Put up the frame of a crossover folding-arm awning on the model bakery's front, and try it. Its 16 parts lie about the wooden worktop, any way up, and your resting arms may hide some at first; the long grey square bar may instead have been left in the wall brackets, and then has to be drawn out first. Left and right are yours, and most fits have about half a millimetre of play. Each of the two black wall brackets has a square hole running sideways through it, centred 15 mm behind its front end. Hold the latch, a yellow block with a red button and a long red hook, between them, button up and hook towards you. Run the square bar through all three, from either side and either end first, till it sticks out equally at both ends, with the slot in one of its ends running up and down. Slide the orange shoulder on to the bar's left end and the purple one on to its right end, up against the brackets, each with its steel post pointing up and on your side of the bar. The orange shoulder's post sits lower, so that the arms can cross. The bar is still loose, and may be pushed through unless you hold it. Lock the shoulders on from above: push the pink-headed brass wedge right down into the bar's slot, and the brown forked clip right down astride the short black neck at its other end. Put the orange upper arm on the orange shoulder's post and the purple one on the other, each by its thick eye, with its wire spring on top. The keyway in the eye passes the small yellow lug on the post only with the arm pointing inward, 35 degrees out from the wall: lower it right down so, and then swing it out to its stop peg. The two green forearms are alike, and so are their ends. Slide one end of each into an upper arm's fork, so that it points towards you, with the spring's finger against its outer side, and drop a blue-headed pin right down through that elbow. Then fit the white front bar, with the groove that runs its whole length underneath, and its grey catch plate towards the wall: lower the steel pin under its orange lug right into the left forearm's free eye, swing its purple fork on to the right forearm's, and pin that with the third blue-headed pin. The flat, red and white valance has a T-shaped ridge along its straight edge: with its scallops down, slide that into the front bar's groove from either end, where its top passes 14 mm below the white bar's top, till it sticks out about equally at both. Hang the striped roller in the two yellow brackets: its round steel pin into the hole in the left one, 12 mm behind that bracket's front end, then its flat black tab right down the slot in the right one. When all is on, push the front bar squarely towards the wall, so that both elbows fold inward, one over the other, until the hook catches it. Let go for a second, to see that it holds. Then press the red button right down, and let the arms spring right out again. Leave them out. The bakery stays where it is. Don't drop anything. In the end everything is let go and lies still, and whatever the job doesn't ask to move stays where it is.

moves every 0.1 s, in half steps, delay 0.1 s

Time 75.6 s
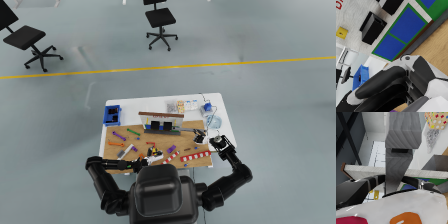C561 R550779363436501577506600504019e604722276 L475783328491534594555580477028e397723288

R494494501
R494498499
R496498502
R496498502e499486508
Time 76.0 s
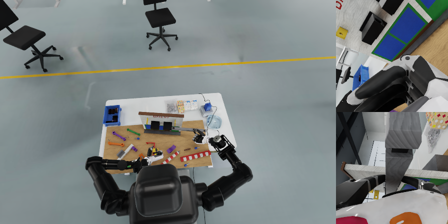C561 R549778364436501577507600504019e603721277 L475783328491534594555580477028e397723288

R494498501e499484510
R496496504
R494496501
R492498501
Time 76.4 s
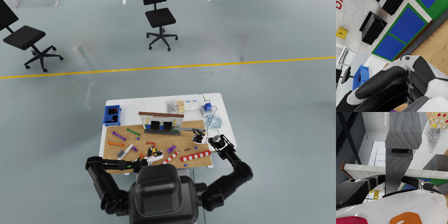C561 R548778364436501577507600504019e603720278 L475783328491534594555580477028e397723288

R492498501
R492498501
R494500499
R496500500e499490506
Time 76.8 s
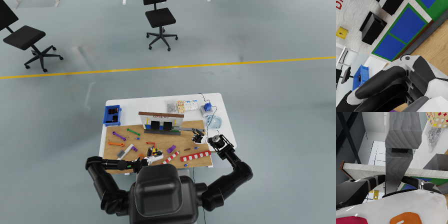C561 R547778364436501577507600504019e603720278 L475783328491534594555580477028e397723288

Re499490506
R500496502
hold
hold
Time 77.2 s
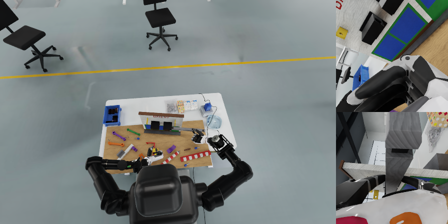C561 R547778364436501577507600504019e603719279 L475783328491534594555580477028e397723288

hold
R492500501
R482498502
R476498502
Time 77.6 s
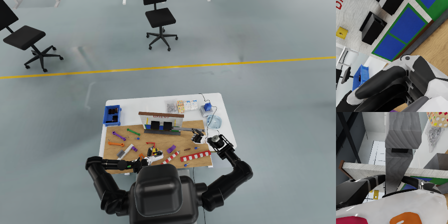C561 R546778364436501577507600504019e603719279 L475783328491534594555580477028e397723288

R476500502
R476500502
R476500502
R476500502
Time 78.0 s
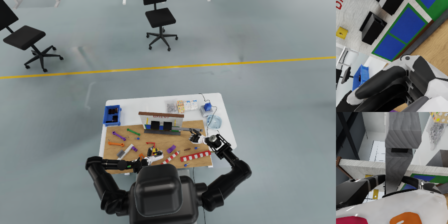C561 R542778364436501577507600504019e602720280 L475783328491534594555580477028e397723288

R478498502e493492513
R484498501e495490512
R488498503
R486500501
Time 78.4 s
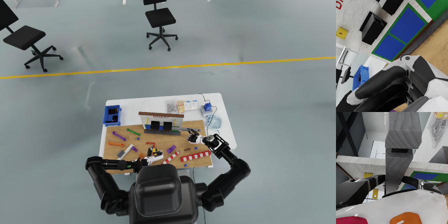C561 R538778365436501577507600504019e601719282 L475783328491534594555580477028e397723288

R482500500
R488500501
R492500501
R494500501
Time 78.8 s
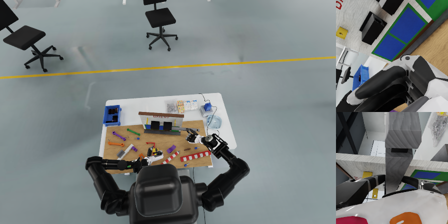C561 R536778365436501577507600504019e600720283 L475783328491534594555580477028e397723288

R496500502
Re497492506
Re497492506
hold
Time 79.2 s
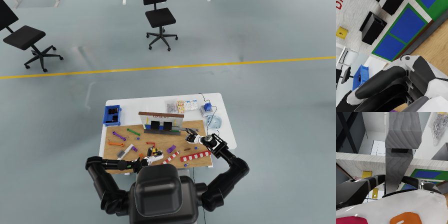C561 R535778365436501577507600504019e599719284 L475783328491534594555580477028e397723288

hold
hold
hold
L500486502504504504500
L498472504507510509500
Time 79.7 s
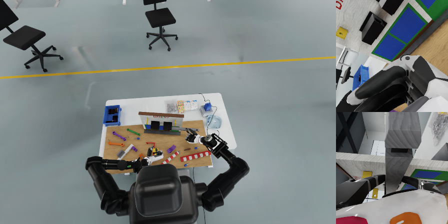C561 R535778365436501577507600504019e599719284 L475783328491533594554581477028e397722288

L497472508515522517500
L495482514522528526500
L492490517525532532500e515452531
L494494518527534534500e519450534
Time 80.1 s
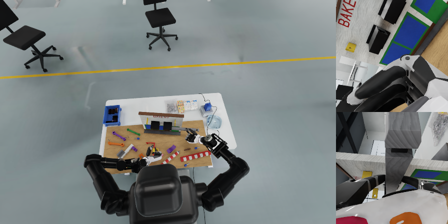C561 R535778365436501577507600504019e599719284 L474780328500524597541588478028e397718290

L500488526529536533500
L498498520527536532500
L494502518527536532496
L496504518527536534500
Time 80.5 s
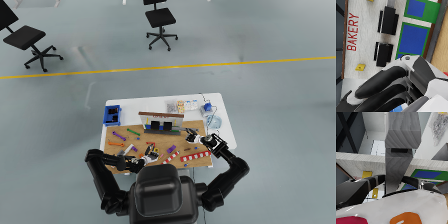C561 R535778365436501577507600504019e599719284 L472781330525507596509599490028e400710296

L496506520527536534500e528472523
L496506518527536532500e528474523
L500502520527536532500
L498508518527536534500
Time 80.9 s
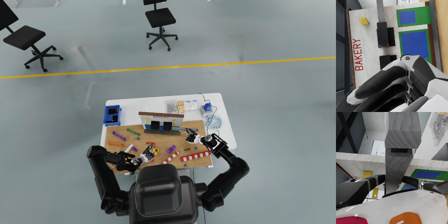C561 R535778365436501577507600504019e599719284 L470784333549499587484598510028e405705299

L498510518527536534500
L498510518527536534500
L498510518527538532500e510500505
L498510518527538532500e502504500
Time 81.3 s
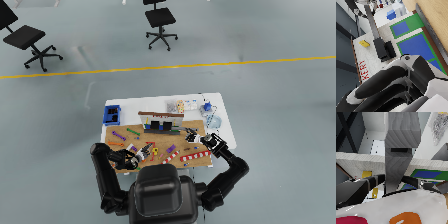C561 R535778365436501577507600504019e599719284 L468787335572499570466587536028e409703302

L489518515525534534500
L489518515525534534500
L498512518527536532495
L500512518527536532495e500510498
